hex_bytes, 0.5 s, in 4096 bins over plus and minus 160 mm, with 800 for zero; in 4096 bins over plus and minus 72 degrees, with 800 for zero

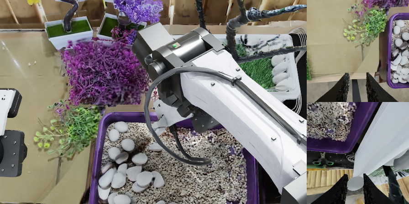R 123 619 316, 48 84 27, -30 -14 94, 24. L -228 593 215, 12 93 36, 99 -10 -8, 26. Camera 762, 0 89 46, 100 0 0

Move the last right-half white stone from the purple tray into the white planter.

8B7A728F279D7D47C1FFF800800800800800800B96
